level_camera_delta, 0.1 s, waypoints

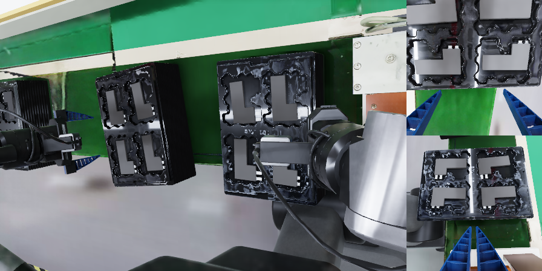R -149 607 -98, -50 87 -3, -6 0 100, 7. L -744 617 -149, 20 98 4, 19 0 -98, 101. Camera 781, -52 84 -15, 85 53 0

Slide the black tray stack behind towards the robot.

R500500500500500501499 L495502499500499501500
